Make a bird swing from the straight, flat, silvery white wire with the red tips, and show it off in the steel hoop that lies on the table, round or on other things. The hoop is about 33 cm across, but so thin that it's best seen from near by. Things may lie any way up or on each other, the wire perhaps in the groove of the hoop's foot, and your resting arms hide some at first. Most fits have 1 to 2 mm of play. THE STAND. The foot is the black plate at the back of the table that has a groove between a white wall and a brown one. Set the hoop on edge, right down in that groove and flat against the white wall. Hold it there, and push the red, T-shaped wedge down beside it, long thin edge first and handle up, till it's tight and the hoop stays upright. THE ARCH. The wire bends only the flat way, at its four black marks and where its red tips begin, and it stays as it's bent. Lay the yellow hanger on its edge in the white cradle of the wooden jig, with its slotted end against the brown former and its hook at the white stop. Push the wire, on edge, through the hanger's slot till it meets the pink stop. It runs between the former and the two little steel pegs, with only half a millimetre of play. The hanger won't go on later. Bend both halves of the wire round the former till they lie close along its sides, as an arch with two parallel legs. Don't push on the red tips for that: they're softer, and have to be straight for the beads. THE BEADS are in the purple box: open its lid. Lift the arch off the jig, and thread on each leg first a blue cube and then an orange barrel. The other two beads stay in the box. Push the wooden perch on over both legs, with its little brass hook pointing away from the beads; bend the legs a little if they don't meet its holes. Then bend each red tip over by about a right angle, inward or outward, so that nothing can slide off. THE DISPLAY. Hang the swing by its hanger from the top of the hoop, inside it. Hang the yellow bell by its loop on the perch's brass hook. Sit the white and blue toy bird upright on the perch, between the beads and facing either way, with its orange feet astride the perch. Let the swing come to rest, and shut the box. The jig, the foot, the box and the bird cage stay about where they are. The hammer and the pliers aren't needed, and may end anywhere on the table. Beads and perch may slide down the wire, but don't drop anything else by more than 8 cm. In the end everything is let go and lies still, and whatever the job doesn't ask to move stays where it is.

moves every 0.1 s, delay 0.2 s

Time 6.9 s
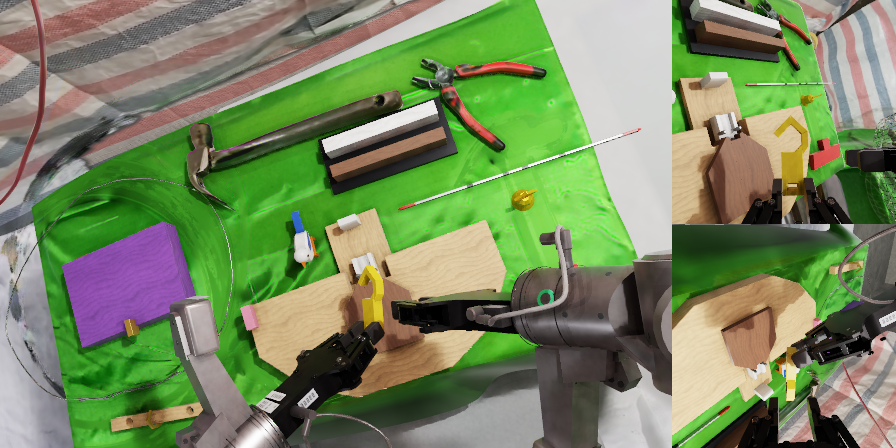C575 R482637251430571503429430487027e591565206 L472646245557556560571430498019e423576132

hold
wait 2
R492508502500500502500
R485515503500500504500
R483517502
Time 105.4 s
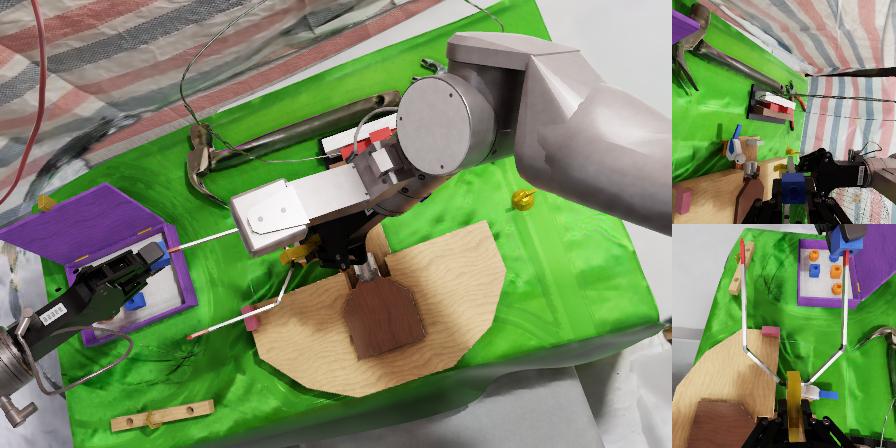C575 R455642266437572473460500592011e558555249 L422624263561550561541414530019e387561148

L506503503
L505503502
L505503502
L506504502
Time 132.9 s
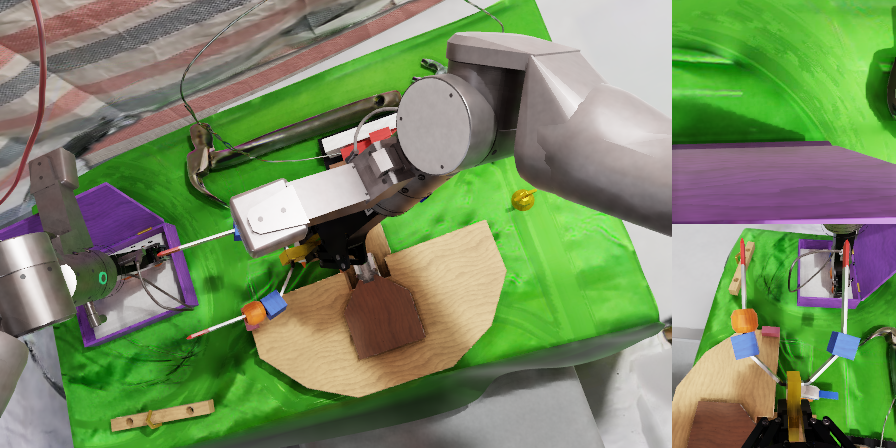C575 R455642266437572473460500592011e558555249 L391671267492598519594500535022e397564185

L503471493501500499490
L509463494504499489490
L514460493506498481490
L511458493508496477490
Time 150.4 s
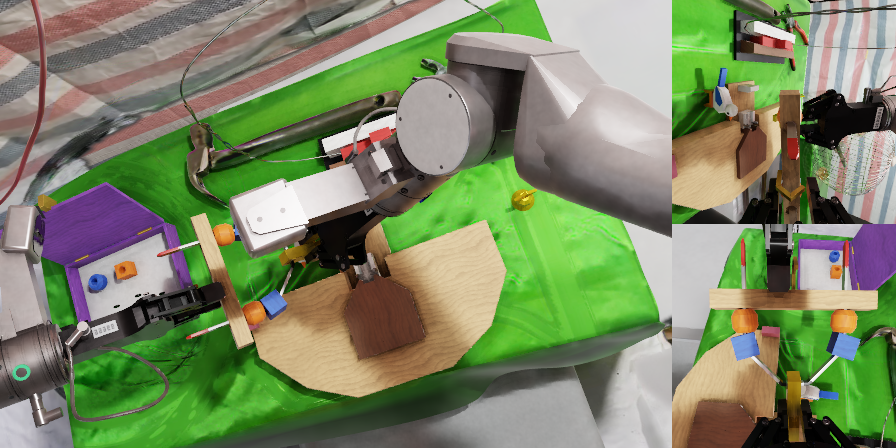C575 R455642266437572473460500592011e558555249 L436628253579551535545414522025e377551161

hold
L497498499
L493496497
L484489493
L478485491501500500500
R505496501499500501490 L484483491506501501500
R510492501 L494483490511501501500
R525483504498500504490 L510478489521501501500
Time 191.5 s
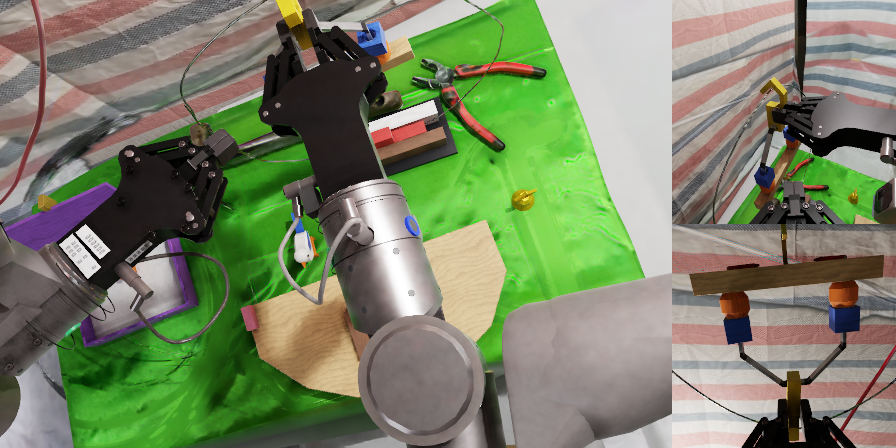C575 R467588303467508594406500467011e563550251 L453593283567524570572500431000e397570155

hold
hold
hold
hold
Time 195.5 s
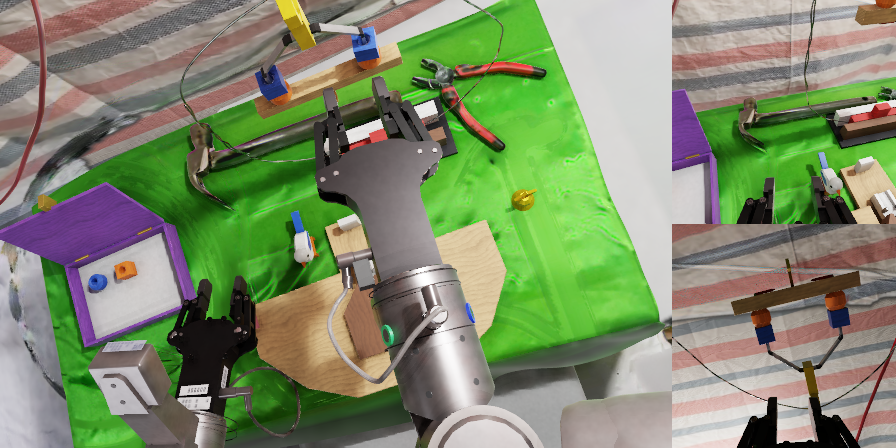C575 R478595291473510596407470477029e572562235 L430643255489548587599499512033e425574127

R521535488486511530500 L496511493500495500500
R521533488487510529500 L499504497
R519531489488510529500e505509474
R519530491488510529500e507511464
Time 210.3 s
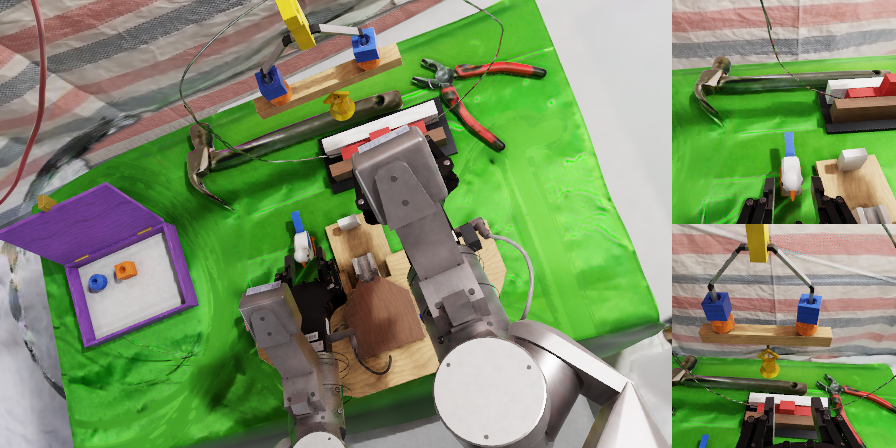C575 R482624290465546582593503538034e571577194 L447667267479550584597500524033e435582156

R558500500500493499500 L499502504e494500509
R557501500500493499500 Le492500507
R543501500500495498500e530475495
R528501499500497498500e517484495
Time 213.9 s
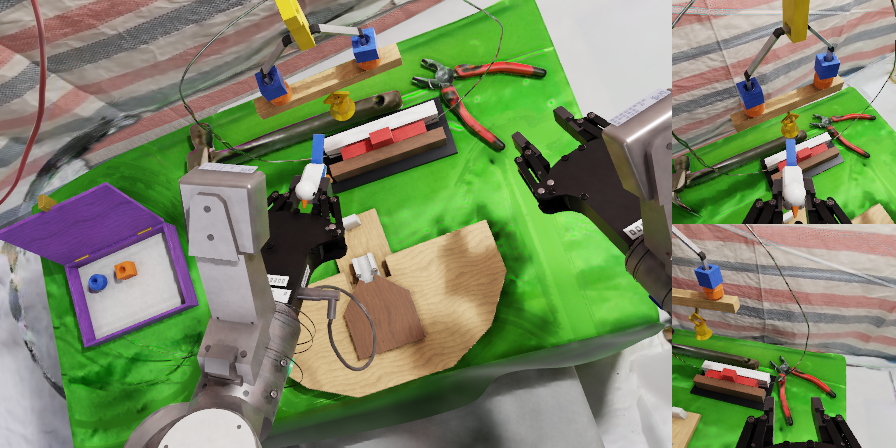C575 R514624291455547576586502550034e599560193 L464614280511558581599501486018e419580159

L513487536503480499490
L509495536504476499490
L508500526503482499490
L507501516501490499490
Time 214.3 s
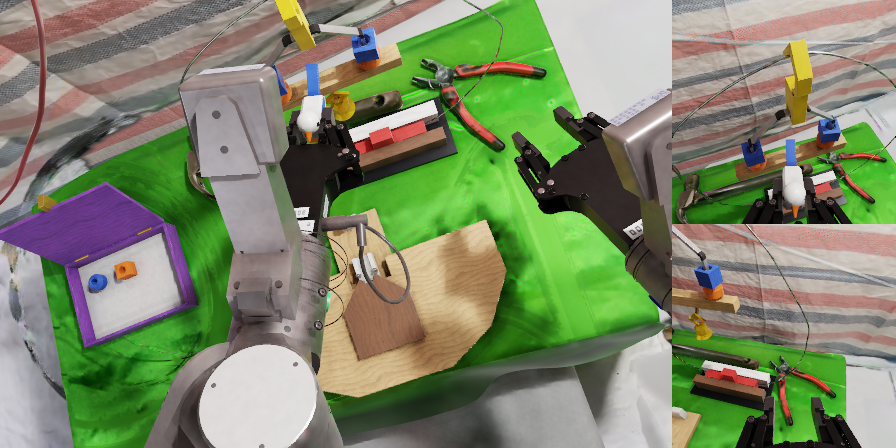C575 R514624291455547576586502550034e599560193 L466607294488552585599502513018e432581169

L501501508500495500490e504497514
L500499503e496498509
L500498502
hold
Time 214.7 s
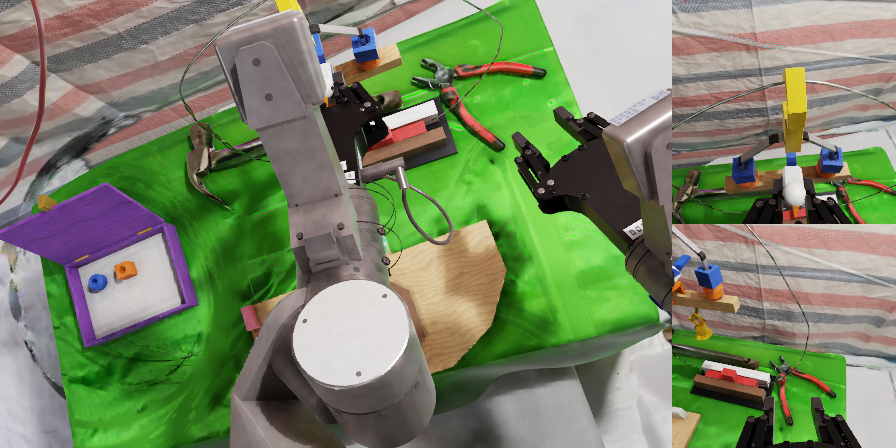C575 R514624291455547576586502550034e599560193 L468607298481552583598501522018e441580175

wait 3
L499499503500499500490
L498499506499498499490
L498499506
L497500506499497500490e492496515
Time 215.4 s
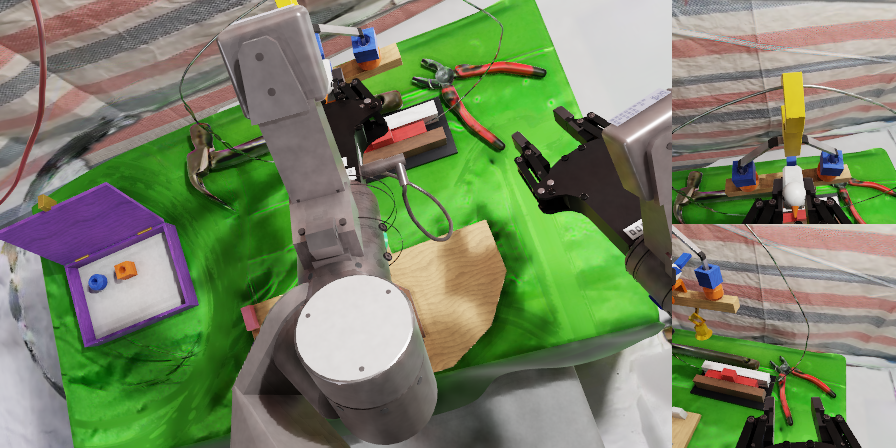C575 R514624291455547576586502550034e599560193 L467607299480552583597501522018e440580177

L497501506498497500490e491495518
L497497507
L497498507500498500490
L498500506499497499490
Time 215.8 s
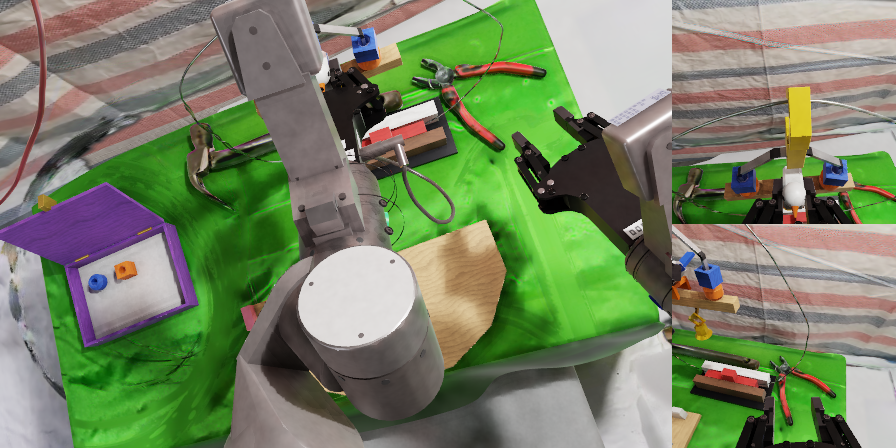C575 R514624291455547576586502550034e599560193 L466607301478554581597501526018e439578182

L498500505e495496513
L498500503499498500490e491496512
L497500504
L500503503
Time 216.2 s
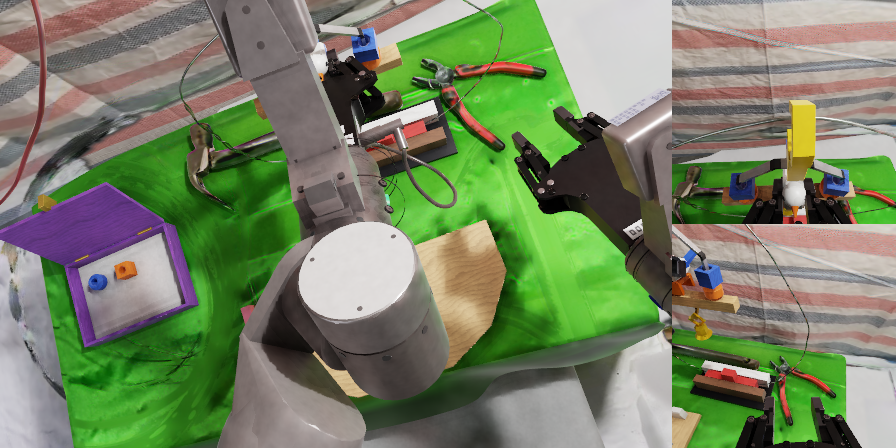C575 R514624291455547576586502550034e599560193 L466607303475555580596500529018e439577185

L500506501
L501507500
L500507499e492498505
L500506499e491498506
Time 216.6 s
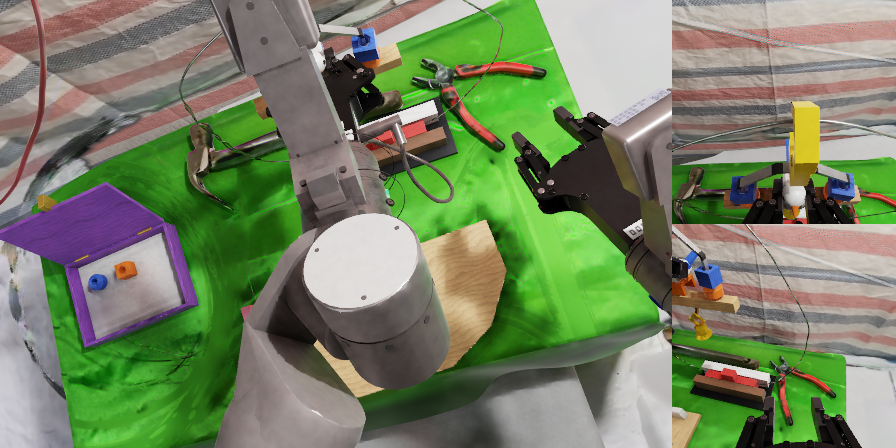C575 R514624291455547576586502550034e599560193 L466609304475555580596501529018e437576187

L498505501
L500506500
L500506499
L500503500
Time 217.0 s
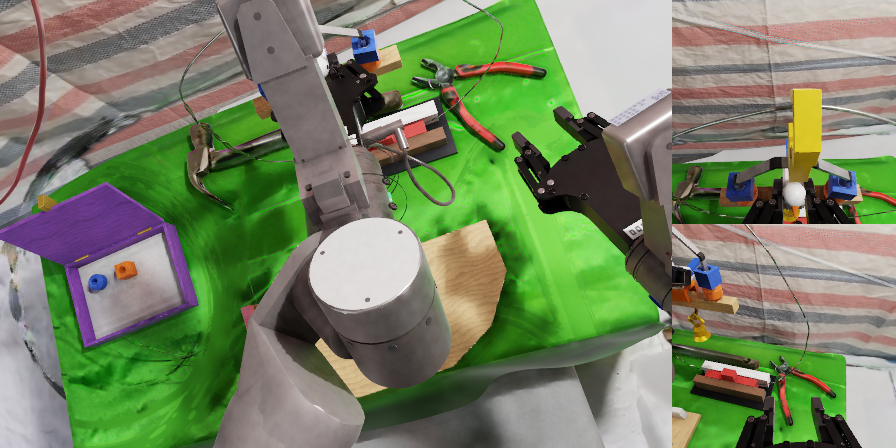C575 R514624291455547576586502550034e599560193 L466611303475555580596501529018e436576188

Le496499503
Le496499503
hold
hold
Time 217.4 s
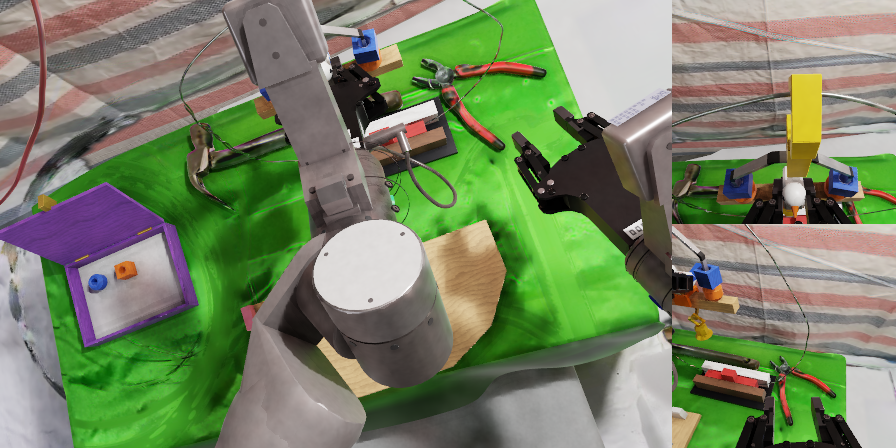C575 R514624291455547576586502550034e599560193 L466612303475555580596501529018e435576188

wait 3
L500500500500500500514
L500500500500500500513
L500500500500500500511
hold
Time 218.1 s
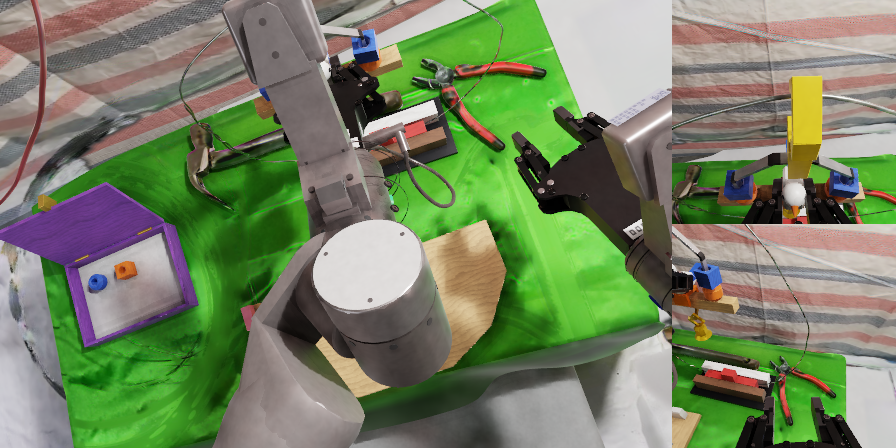C575 R514624291455547576586502550034e599560193 L466612303475555580596501529023e435576188

hold
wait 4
L500499497
L501497494
L506489483500501500500
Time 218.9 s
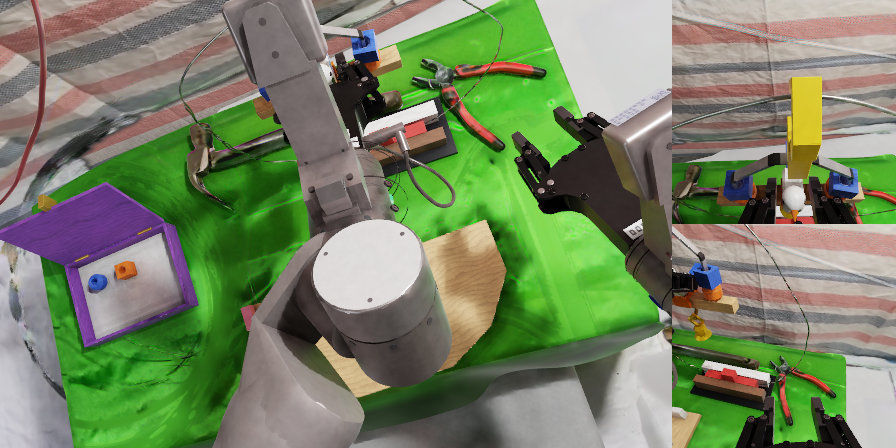C575 R514624291455547576586502550034e599560193 L465612303475555580596501530029e434576188

L509482473500503500500
L508482471499505499500
L503485473499506499500
L485491478497505498500
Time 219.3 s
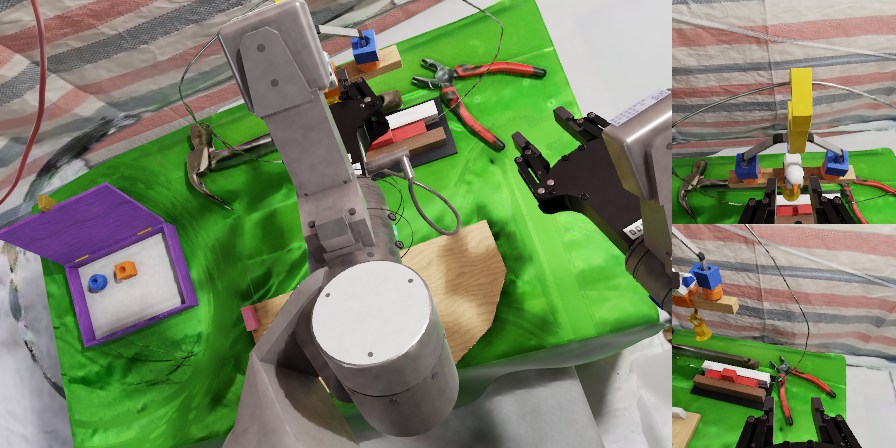C575 R514624291455547576586502550034e599560193 L467607296476555580596501527029e432577184

L471498481495504498500
L450501482493502498500
L441503479491502497500e469500465
L433502480491501497500e470498464
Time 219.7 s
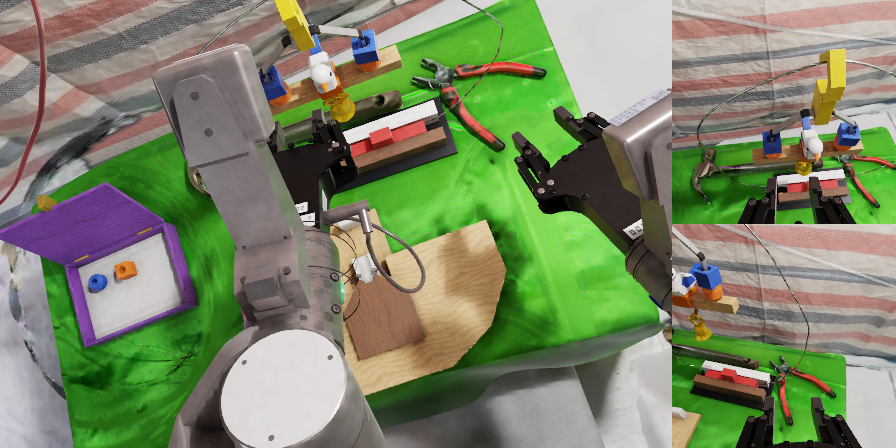C575 R514624291455547576586502550034e599560193 L458606286484562577598500520029e421578174

L433505479490500497500
L430506486489499498500
L429507492489499497500
L428508500488497497500
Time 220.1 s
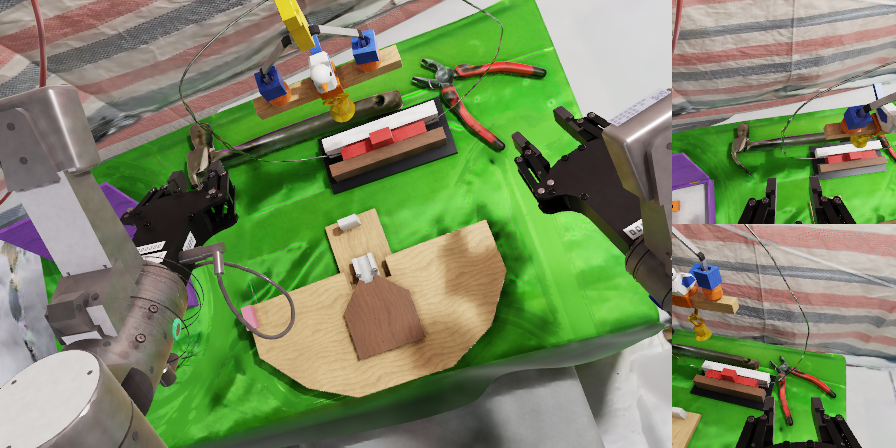C575 R514624291455547576586502550034e599560193 L436608278489572568598499518029e411577165

L427510505486495498500
L430511512486493498500
L430512517485492498500e475477537
L432514518485492498500e473470543
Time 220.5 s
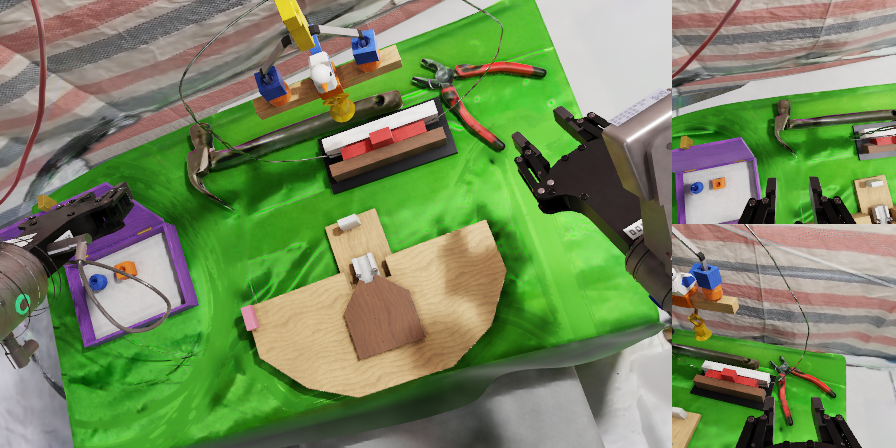C575 R514624291455547576586502550034e599560193 L410613277491585553598497521029e401572167

L428512519485493500500
L440514516486494498500
L445513515487494499500e479453543
L464522509492496500500
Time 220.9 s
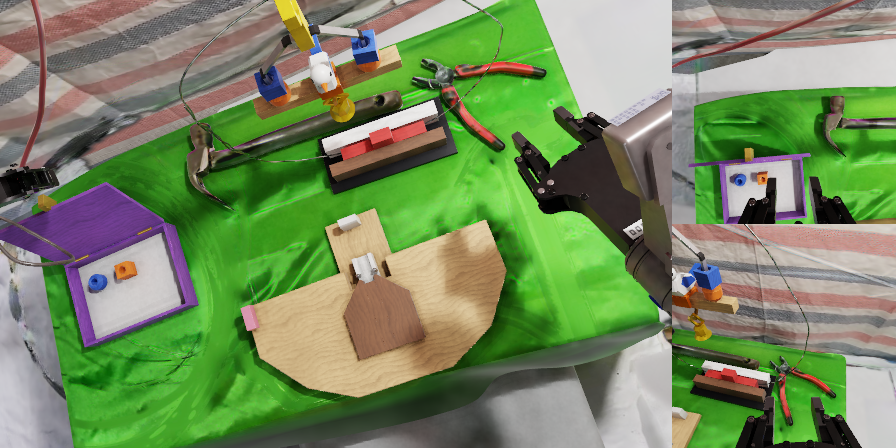C575 R514624291455547576586502550034e599560193 L385620282492594533595498531029e392562182

L477529505496498501500
L494529499
L499521499
L501509501e498494504
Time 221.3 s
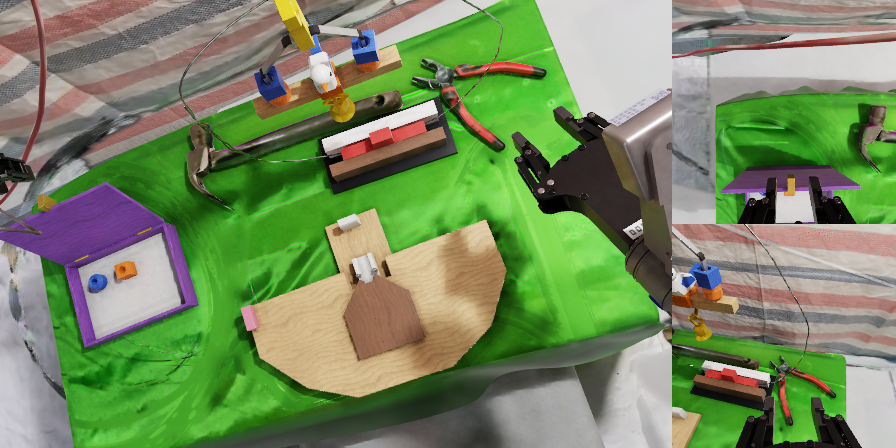C575 R514624291455547576586502550034e599560193 L372629285492597523594500535029e388551193

L501504500e496494502
L497499500
hold
hold
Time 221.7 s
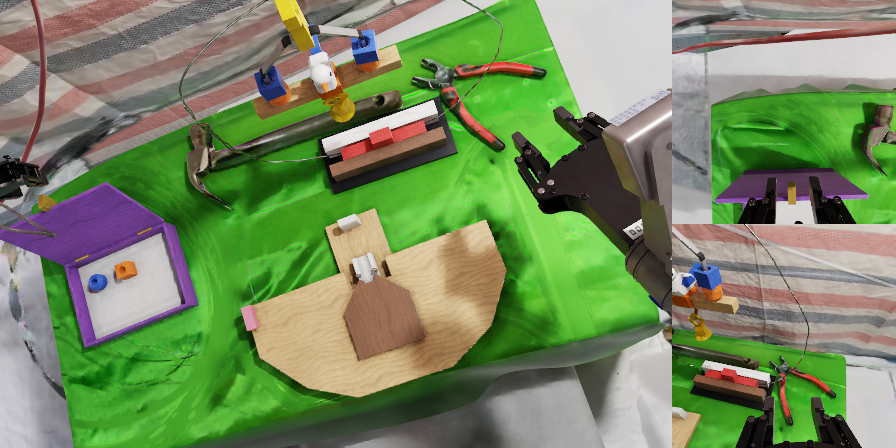C575 R514624291455547576586502550034e599560193 L372633285492597522594500535029e387549195

hold
hold
L501512500500500500484
L501524499500500500484
L502526497500500500489
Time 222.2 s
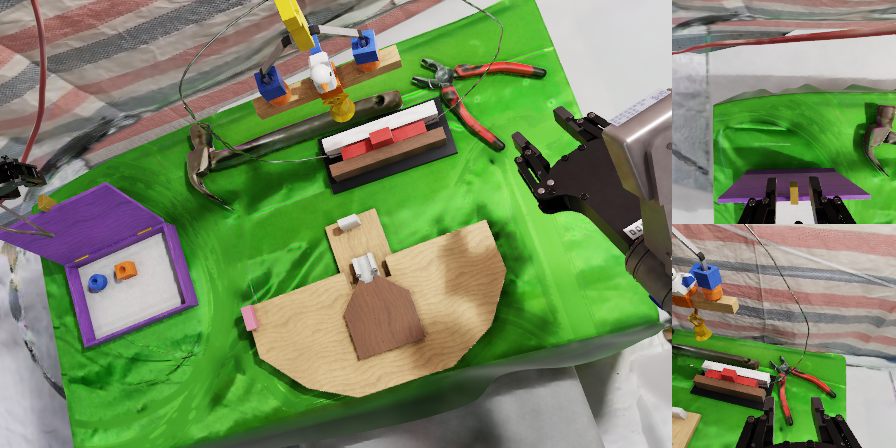C575 R514624291455547576586502550034e599560193 L371634285492597523594500535025e388549195

L502521497
L502512496
L502506495
L506498485501500501500e486501480
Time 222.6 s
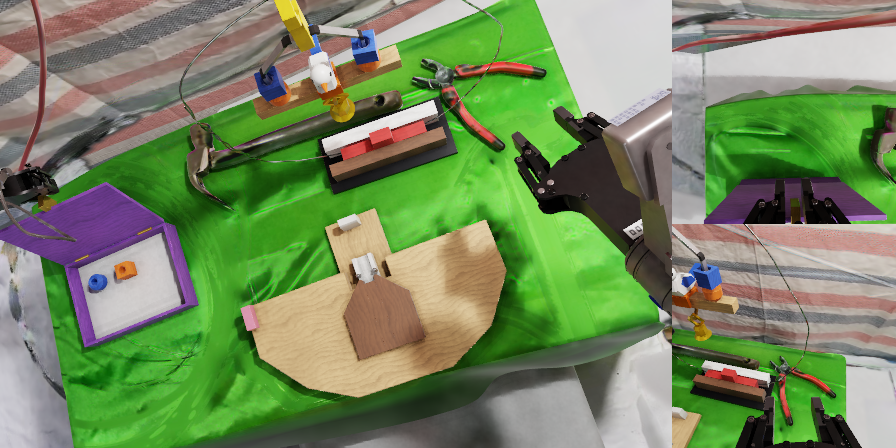C575 R514624291455547576586502550034e599560193 L372642285492597523594500535014e388550194

L509492474502500501500e477502464
L511496464503501502500
L514500462503501501500
L516506460503501501500
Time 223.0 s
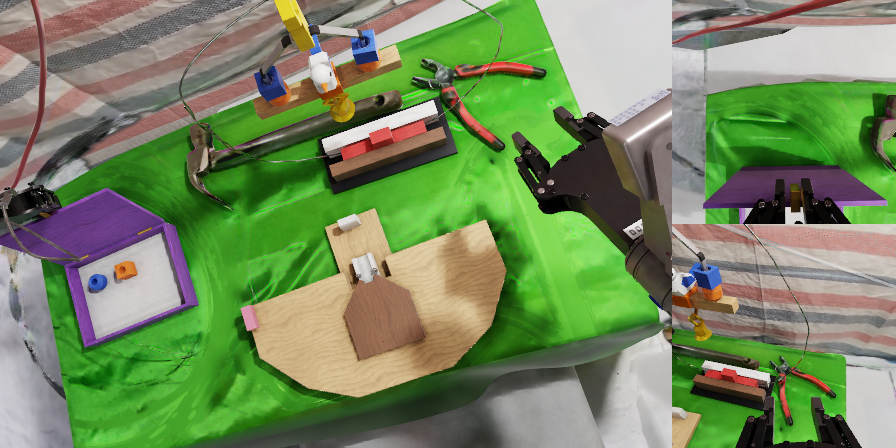C575 R514624291455547576586502550034e599560193 L375639277490596526593500536014e384551185

L515510461503501501500
L515516462503501501500
L514521463503501501500
L513527467503501501500
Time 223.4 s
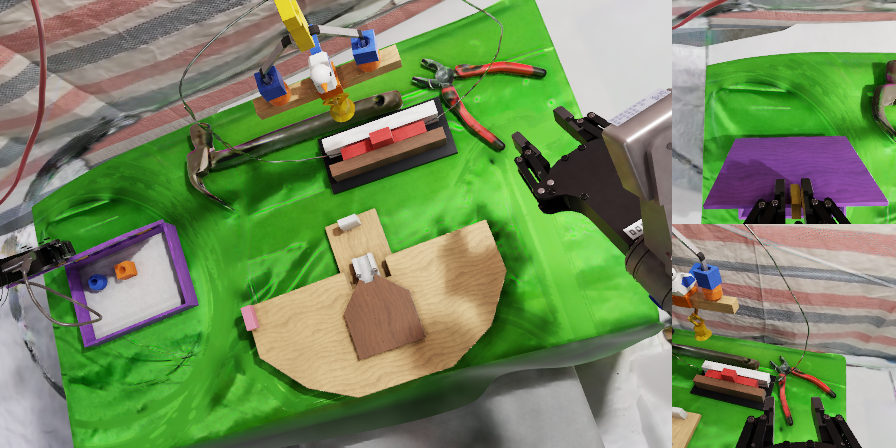C575 R514624291455547576586502550034e599560193 L380642263488594531593500536014e379553169

L512531468502500501500
L510532475502500500500
L508532480502501500500
L505528485502500501500
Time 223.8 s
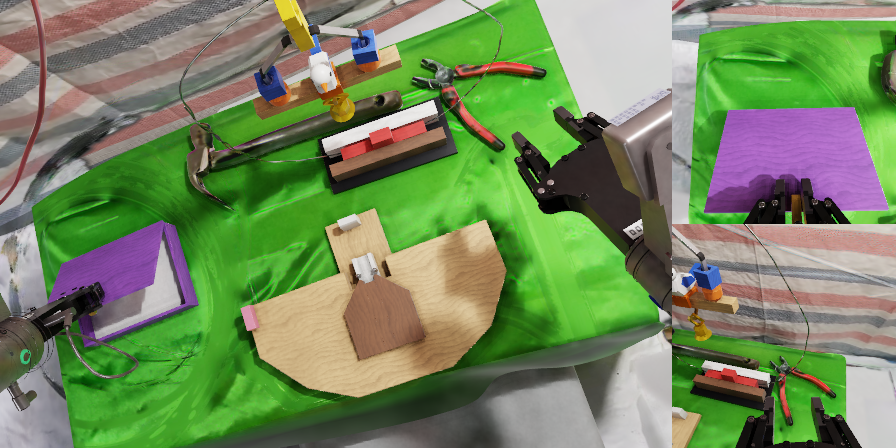C575 R514624291455547576586502550034e599560193 L384651253486592536593500536014e379554161

L504524489
L503518493
L502514496501500500500
L502512498e507508497
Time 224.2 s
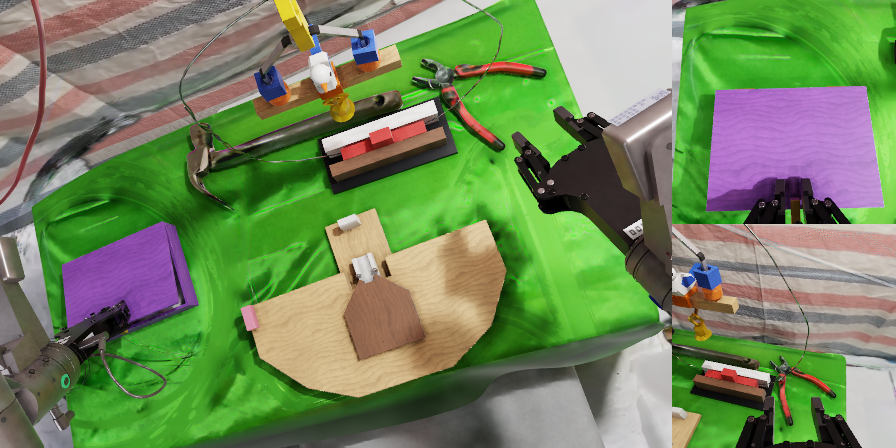C575 R514624291455547576586502550034e599560193 L385661249485591538594500535014e381556159

L502511497
L501506498
L500502499
hold
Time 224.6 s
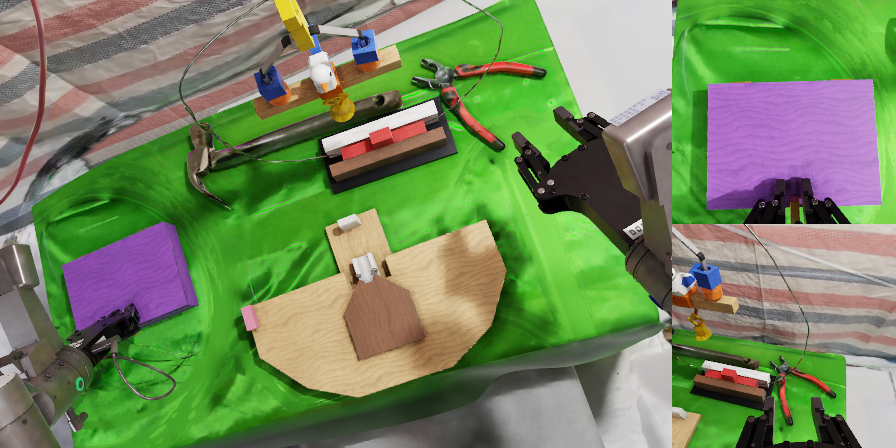C575 R514624291455547576586502550034e599560193 L386665248485591539594500535014e383559159

hold
L502492496501500500516
L503484493501500500516
L505471487500500500511
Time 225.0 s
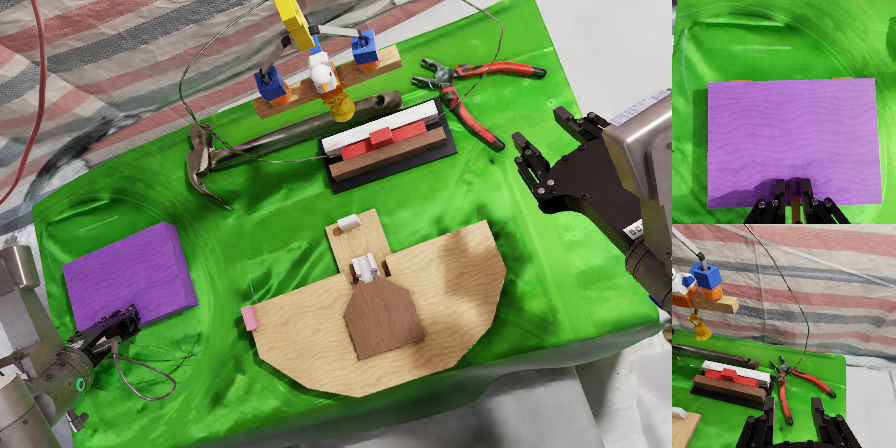C575 R514624291455547576586502550034e599560193 L386665247485591539594500535019e382557157

L506462484
L507457482
L507457482
L507466485
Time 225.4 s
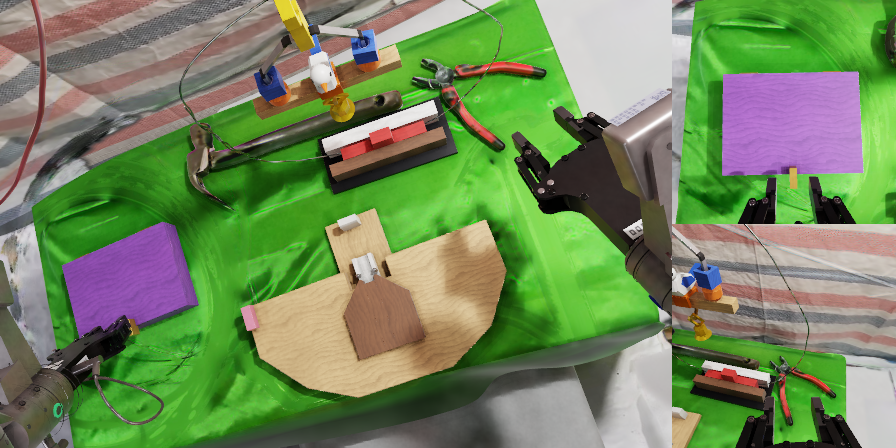C575 R514624291455547576586502550034e599560193 L388653242485591539593500536029e378552152

L505474489
L503487494
L500495498e501500495
Le502503497
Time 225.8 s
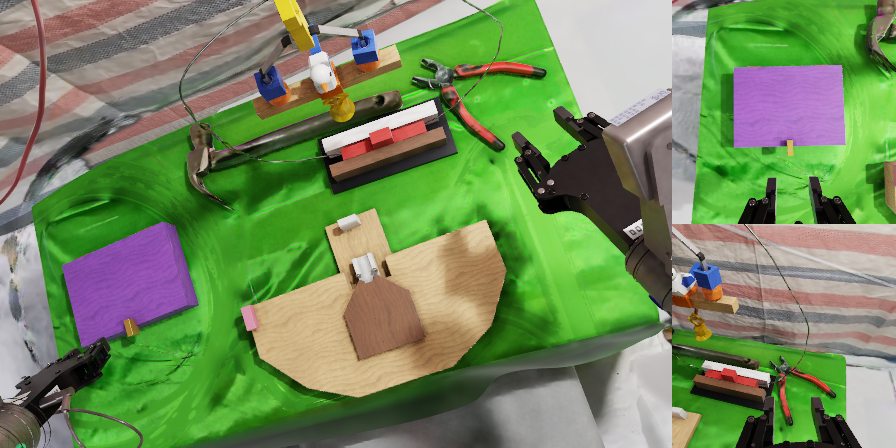C575 R514624291455547576586502550034e599560193 L390641237485591539594500535029e374544146

hold
hold
hold
hold
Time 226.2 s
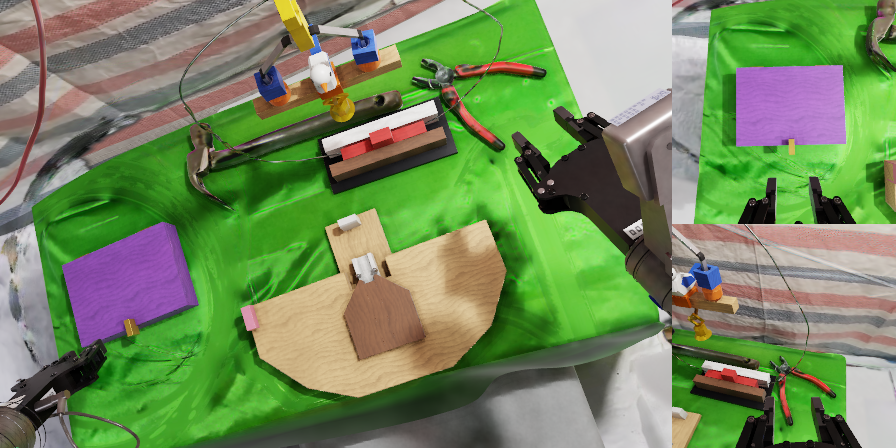C575 R514624291455547576586502550034e599560193 L389641237485591539593500536029e374544145

hold
hold
hold
hold
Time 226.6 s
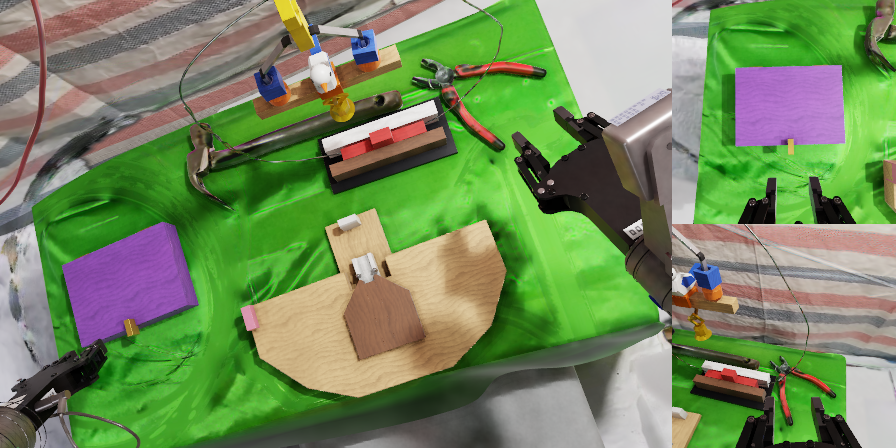C575 R514624291455547576586502550034e599560193 L390641237485591539594500535029e374544145

hold
hold
hold
hold
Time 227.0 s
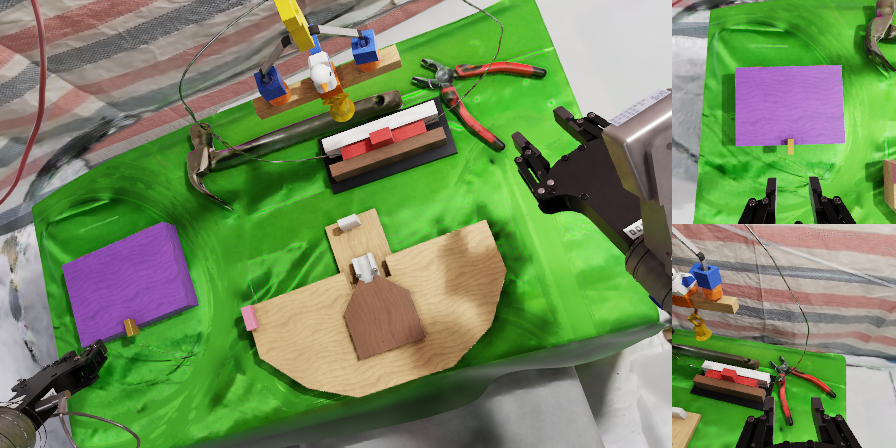C575 R514624291455547576586502550034e599560193 L390641237485591539594500535029e374544145

hold
hold
hold
hold
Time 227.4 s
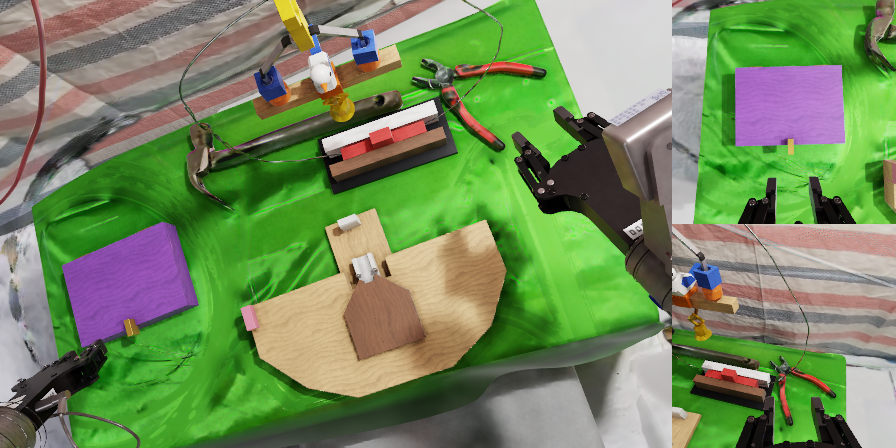C575 R514624291455547576586502550034e599560193 L390641237485591539594500535029e374544145

done
